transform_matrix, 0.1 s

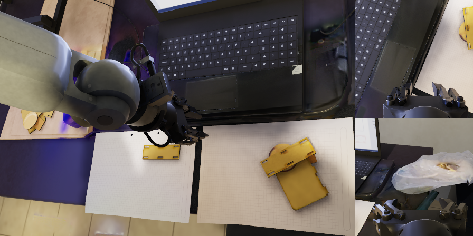R 296 -342 177, 78 20 -59, 25 -97 1, 89. L 336 128 60, 14 -8 -99, -90 -43 -10, 45. Camera 150 -208 716, 26 50 -83, 15 -87 -48
right matrix: 0.567 0.254 0.783 0.296 0.162 -0.967 0.197 -0.342 0.808 0.015 -0.590 0.177; gripper: 0.089
left matrix: 0.419 -0.896 0.145 0.336 -0.898 -0.433 -0.082 0.128 0.136 -0.095 -0.986 0.060; gripper: 0.045

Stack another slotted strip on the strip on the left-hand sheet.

left matrix: 0.490 -0.862 0.129 0.332 -0.865 -0.499 -0.049 0.064 0.106 -0.088 -0.990 0.051; gripper: 0.046
